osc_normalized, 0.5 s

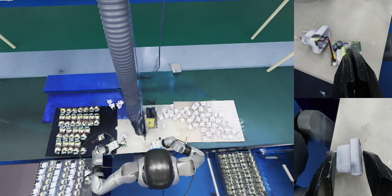R 122 5 41, -11 70 -71, 99 14 -1, 32. L 143 234 49, 25 -71 -65, -93 -36 3, 0. Camera 67 52 1064, 39 -3 -92, -6 -100 0

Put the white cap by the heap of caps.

[-0.002, 0.017, -0.010, 0.000, -0.005, 0.002, 1.00, -0.010, 0.002, -0.021, 0.000, -0.001, 0.006, 1.00]
